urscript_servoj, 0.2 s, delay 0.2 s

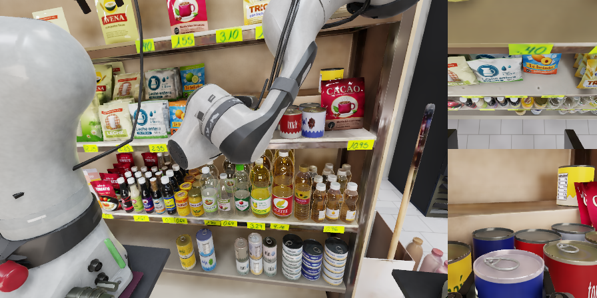R joints 5 57 61 -128 -118 52 149, 462 -6 68, 87 -50 -3, -50 -87 0, 54. L joints 4 -64 5 -147 1 110 7, 325 361 388, 46 -1 -89, 0 -100 1, 88. Camera -195 -13 242, 90 21 -38, 18 -98 -10
servoj([0.0900, 0.9982, 1.0583, -2.2283, -2.0509, 0.9007, 2.6078]) # right
rq_move(100) # right
servoj([0.0740, -1.1136, 0.0880, -2.5647, 0.0135, 1.9224, 0.1155]) # left
rq_move(0) # left

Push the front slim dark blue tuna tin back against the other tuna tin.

servoj([0.0829, 0.9891, 1.0601, -2.2404, -2.0553, 0.9065, 2.6077]) # right
rq_move(50) # right
